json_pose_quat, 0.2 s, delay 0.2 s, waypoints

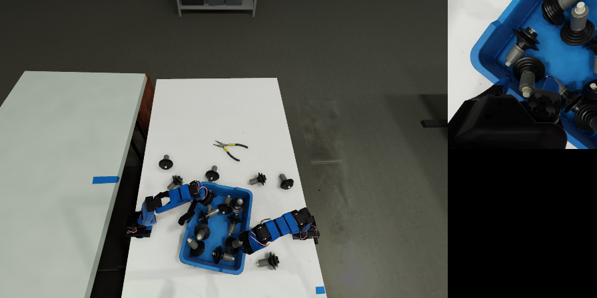R -87 -61 116, -15 36 -92, 88 47 4, 45. L 74 53 106, 9 -22 -97, 64 76 -11, 40. Camera -183 9 954, 50 -2 -86, 1 -100 2
{"right": {"position": [-0.087, -0.061, 0.116], "rotation": [0.161, -0.502, -0.841, -0.121], "gripper": 0.045}, "left": {"position": [0.074, 0.053, 0.106], "rotation": [0.080, 0.335, 0.935, -0.088], "gripper": 0.040}}

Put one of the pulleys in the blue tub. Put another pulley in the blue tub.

{"right": {"position": [-0.124, -0.102, 0.111], "rotation": [0.165, -0.556, -0.812, -0.071], "gripper": 0.046}, "left": {"position": [0.114, 0.060, 0.113], "rotation": [0.101, 0.249, 0.957, -0.106], "gripper": 0.044}}
